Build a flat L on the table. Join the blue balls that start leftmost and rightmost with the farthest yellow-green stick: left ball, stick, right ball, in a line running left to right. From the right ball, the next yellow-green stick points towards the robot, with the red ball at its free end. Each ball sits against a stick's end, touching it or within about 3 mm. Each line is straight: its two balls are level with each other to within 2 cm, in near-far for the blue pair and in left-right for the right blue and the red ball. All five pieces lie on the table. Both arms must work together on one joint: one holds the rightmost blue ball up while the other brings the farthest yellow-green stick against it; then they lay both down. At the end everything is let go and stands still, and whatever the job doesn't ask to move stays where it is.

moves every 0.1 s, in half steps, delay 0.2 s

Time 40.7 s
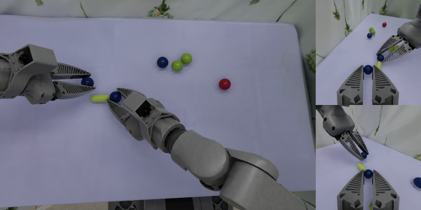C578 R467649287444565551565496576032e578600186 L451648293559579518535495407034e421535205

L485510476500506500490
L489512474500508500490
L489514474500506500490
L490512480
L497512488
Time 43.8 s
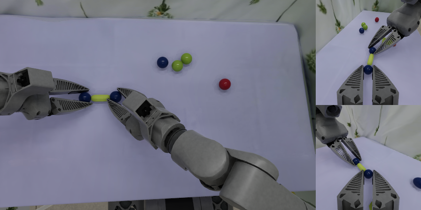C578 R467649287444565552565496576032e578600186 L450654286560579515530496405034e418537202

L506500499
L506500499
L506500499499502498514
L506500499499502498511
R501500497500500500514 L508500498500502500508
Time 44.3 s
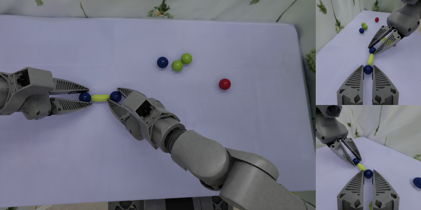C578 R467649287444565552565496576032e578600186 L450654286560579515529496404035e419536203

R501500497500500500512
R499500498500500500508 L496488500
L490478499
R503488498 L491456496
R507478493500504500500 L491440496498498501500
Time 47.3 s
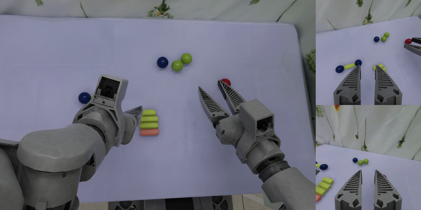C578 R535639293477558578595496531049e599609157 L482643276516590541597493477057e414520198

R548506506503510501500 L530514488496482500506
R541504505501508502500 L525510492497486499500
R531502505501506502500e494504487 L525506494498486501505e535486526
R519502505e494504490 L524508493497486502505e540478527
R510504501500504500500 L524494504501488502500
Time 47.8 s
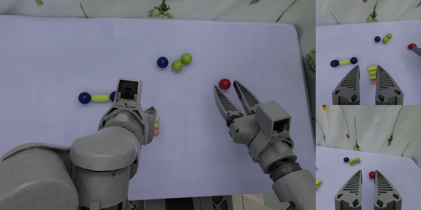C578 R546640295483556581597496523049e601609153 L487646274508591540600494494068e420522203

R513500502 L517496504501490502500
R514500503 L512502497498490501500e534480517
R512498504 L511504495498494501500e533470515
R507498503 L513490511503494501500
R504498502 L514494508500492500500
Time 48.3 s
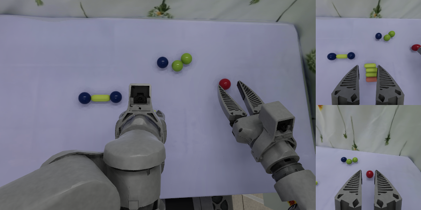C578 R548641294484557581597495522049e600609151 L491647273503592539600495503070e428518208

R504496502 L510500501498492501500e533478512
R505496504 L506502499e527478509
R505496504 L506490510
R504496502 L503494505
hold
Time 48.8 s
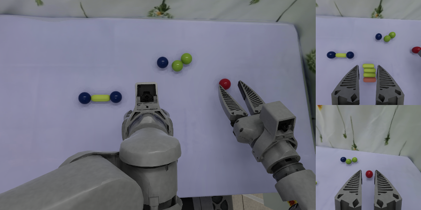C578 R548641294484557581597496522049e601609151 L493647273501592539600496507070e433515210

hold
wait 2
R499504503 L502508503
R499510506 L501516506
R497524511 L496524509
R494528513 L496528509e532488511
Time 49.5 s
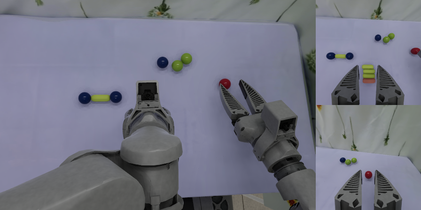C578 R549641295485556581598496521049e601609151 L493647274502592539600495507070e435514211

R497518514 L497522507e537480510
R496514512 L505500516
R495514510 L502502511
R495512510 L499508503
R494508509 L498510501e521488504
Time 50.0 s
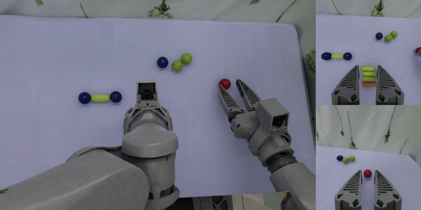C578 R549647298485557581598495521049e600609152 L493652275501592539600495507070e439513212

R494508509 L498510501e524486504
R494506506 L504496510
R494504506 L501500506
R494506506 L499506503
R494506506 L499506503
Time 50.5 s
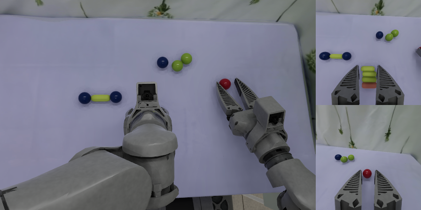C578 R549649299485557581598495521049e600609153 L493654275501592539600496507070e442512213

R495502503501500502476 L498506501500500500473e513494502
R494500501501500502476 L497504499500500500473e513492502
R494502499500500500491 L501496506503500501488
R493504497500500500494 L502498503503500501493
R494504499500500500494 L502500499500500500493
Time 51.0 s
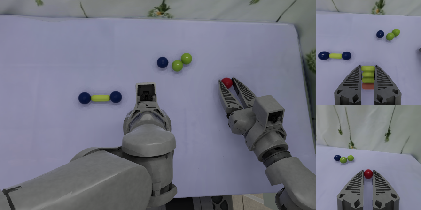C578 R549649300485556582598496521033e600609153 L493655276501592539600495507051e444511213

R499502498500500500494 L499500498500500500493
R499502498500500500504
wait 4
R501492497 L498490501500502500490
R500482493 L498480501500504500490
R490464480498496501500 L496466500500514500490
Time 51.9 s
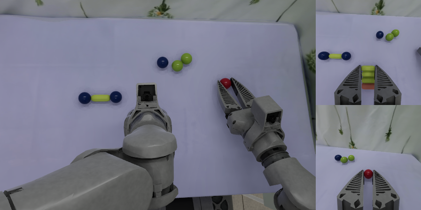C578 R548650300485556582598496521033e600609153 L493654276502592539600495507051e443510213

R481454469498494501500 L493458497500522500490
R464462461500488500500 L489466497500526500490
R451476455500484500500 L486478497500528500490
R450482456500484500500 L485486495500526500490
R443486453500484500500 L487488494500524500490
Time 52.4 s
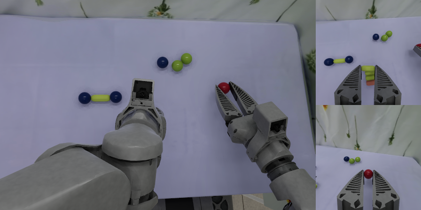C578 R542641292479556580596496528033e601609151 L490648275508592538599496489051e439504209

R440488452498482501500 L486488492500524500490
R439490450498482501500 L484488493499524498490
R461492467500488500500e498502489 L491492496499516498490
R461492467500488500500 L489494497500516500490
R452490459498486501500 L486494497500522500490
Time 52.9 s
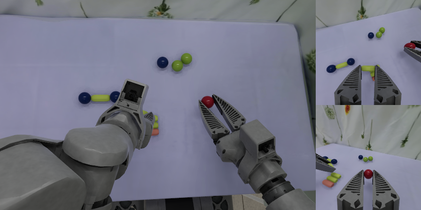C578 R529638281469556577591495541033e604609148 L487645273516592536595495469051e434501206

R441486454498482501500 L483492496500524500490
R460492468500488500500 L488494500500514500490
R459492471501490502500 L487496498500516500490e483504492
R447490467501490502500 L486498497500524500490e480504491
R440488464501488502500 L485498495498524501490
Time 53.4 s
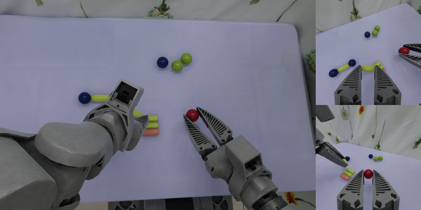C578 R518637272461557573587496550033e603609147 L484645272522592533588496452051e431499204

R440490471502492499500 L484500493498526501490
R437492478 L483498496500528500490
R443490483 L483498496500524500490
R444492485 L485496498500524500490
R438498484 L482498497500526500490
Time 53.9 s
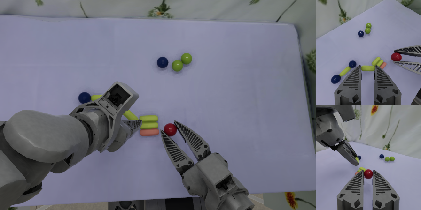C578 R502637263457557570583496555033e597611146 L480645271529592526574496432051e428499202

R444498485 L486496499500522500490e487506494
R443496488 L487496501500524500490e488508496
R437498485 L484502493499528498490
R442496486 L485502495499524498490
R444498490 L486500497500524500490
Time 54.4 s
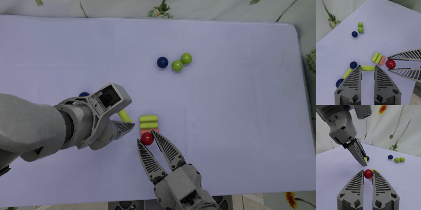C578 R486639257457557570583496555033e587613145 L476645270535592518555496416051e426500201

R439502488 L486502497500530500490
R451500493 L490500499500524500490
R463510504 L493506500500522500490
R471520511 L492510498500524500490
R473522510 L492512498500524500490
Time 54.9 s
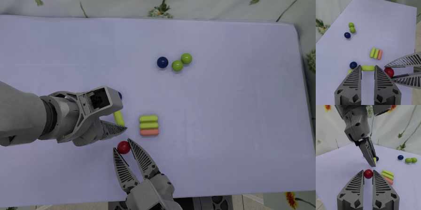C578 R473642253457557570583495555033e578613144 L473645270538592509533496406051e427502202

R482510509e486500497 L496508498499514498490
R489508509e491500496 L497508499497512499490
R493514507 L494508499498514501490
R495516508 L497508499500514500490e499516506
R493512507 L499506498500512500490e498516504
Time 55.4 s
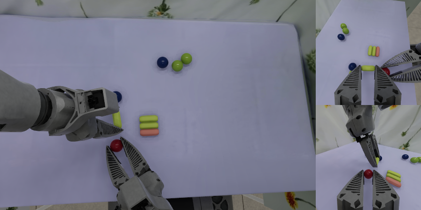C578 R470646255457556571584495555033e575613144 L471647270539592504520496402051e428505204

R491508505 L497508499500508500490
R493504507 L498506501500508500490
R495500508
R495500508 L500504500500508500490
R495502508 L499504498500510500490
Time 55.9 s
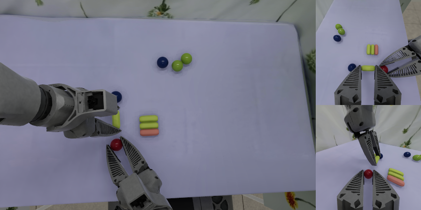C578 R469650255457557570584496555033e575613144 L471648270539592501512496401051e428507205

R496504505 L500504500499508498490
R497502502
hold
hold
hold
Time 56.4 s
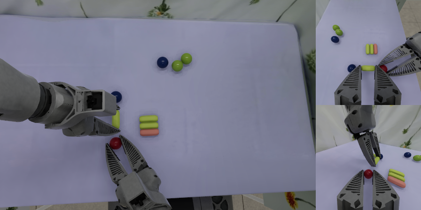C578 R469650256457556571584496554033e575613145 L471649270540592499507496400051e429509206

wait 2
R498500501 L498508501
R498498501 L496516505
R498496501 L496526505
R498494501 L498530504
R498496501 L499522503
R499496503 L501514502
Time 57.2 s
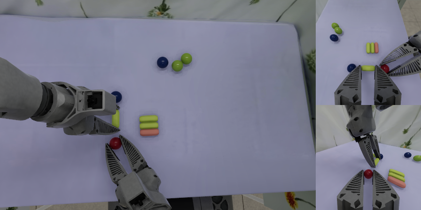C578 R469650256457556571584495555033e575613145 L470653270540592498507495400051e430512208

R499496503 L501506502501500502514
R499496503 L499502503501500502509
R499496503 L499500503500500500506
R499496503
L500486500500496500500
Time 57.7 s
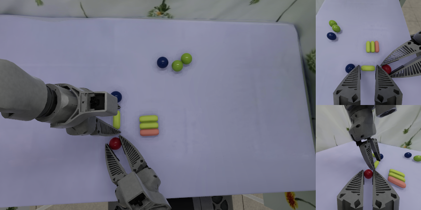C578 R469649256457556570583495555033e575613145 L470655271539592498507496400059e430513208

L502472499
L499456506500482500494
L497450507500468500494
L496464517501462502487
L497480525501460502491
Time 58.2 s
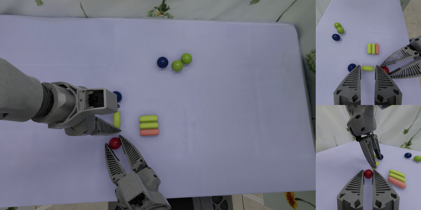C578 R469649256457556570583495555033e575613145 L471648271539592503518495402053e429509206

L496492528498460501486e485498491
L495496526498460501491e487506494
L492506521497458502486
L494506520497460502491
L496504524498462501486
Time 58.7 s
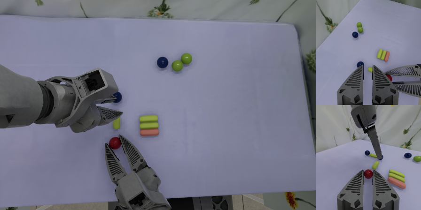C578 R469649256457556571584495555033e575613145 L471644278535592516552496415029e426505203

L495504522498462501491
L496504524498460501494
L494504525497460502500
L496506524497460502500
R501500502 L497508525498460501500e505524511
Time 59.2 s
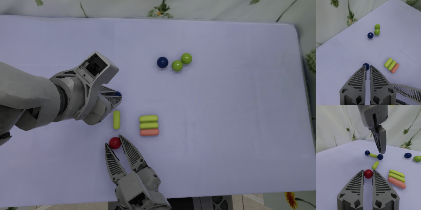C578 R469649256457556571584495555033e575613145 L471644285527593527578495438013e427507205

R501500509 L499510524498462501500e506528513
R500502516 L494518520497462502500
R500504519 L495526515497462502500
R500504519 L499534514498464501500
R500502519 L500536504498472501500
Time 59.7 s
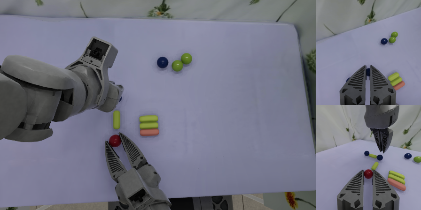C578 R469649258457556570583495555033e574613147 L471646291515593533595496469013e430511208

R499502522 L501534497500478500500
R499502522 L500520493500488500500e491520501
R501502521 L503508486
R502502518 L497506488
R500502516 L497504495
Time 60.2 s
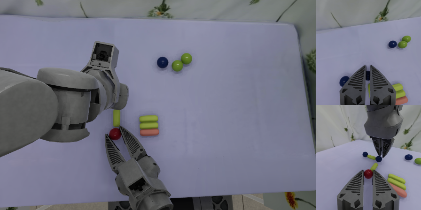C578 R468650263457556570583495555033e573613150 L472651291509593535599496484013e432516210

R500502512 L496502498
R502502511 L496502498
R503502512 L497502499
R503502512 L499504498
R502502511 L499504498
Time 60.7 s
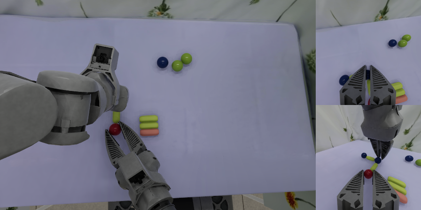C578 R468650266456556570583496555033e573612152 L472652291509593535599496485013e431516209

R504502510 L499504498
R505502509 L499504498
R505502509 L499504498
R507502507 L501504497
R506502506 L502504496
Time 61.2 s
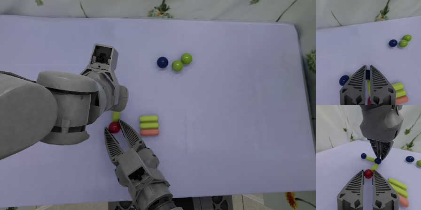C578 R468650267456556570583496556033e572612153 L471652291509593535599496485013e431516210

R506502506 L502502496
R506502506 L502502496
R506502506 L502502496
R506502506 L502502496
R505502504 L501502497
R504502502 L502502499
R504502502 L502502503
R504502502 L502502508
R504502502500500500514 L502480508
R504502502500500500514 L502458508
R501502502500500500509 L502438496502498499522
R497500499 L500430481502498499522
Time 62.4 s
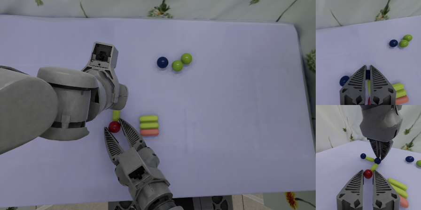C578 R468650267456556570583496555044e572612153 L472649292509594534599496485013e430515209

R500494496 L499438461502500499538
R503488493 L499448449502500499528
R506490491 L500462453502500499515e451490462
R514478477499500498513 L499468463e460496468
R519466465497500499513 L498478462
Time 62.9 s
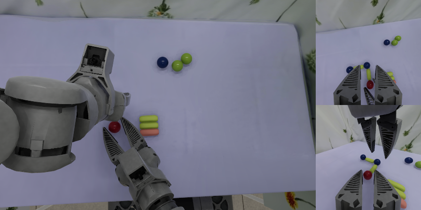C578 R468647267456555571583496555044e573612153 L472636282509593535599496485059e423508202

R514476473498500501507 L500484477
R513484476498500501505 L501490497
R515482474499500498505 L499496503
R513482476 L499496503
R511486479 L499496503
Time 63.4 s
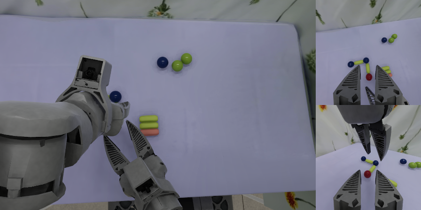C578 R472639262456555571583496555058e574613150 L472634277509593535599496484059e418507198

R508490483
R505494485
R506496487 Le508488502
R504496488 Le508488502
R504496488 L506492506
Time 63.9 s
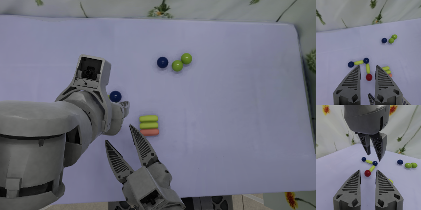C578 R474636259456555571583495555059e575613148 L470635276509594534599496485059e418507198

R504496488
R504496488 L500504496
R504500491 L500504496
R500502493
R501504494
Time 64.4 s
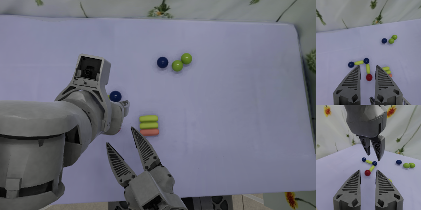C578 R475634258456555571583495555059e575613147 L471634277509593535599496485059e419506198

R501504494
R501506494
R499506494
R500504496
hold
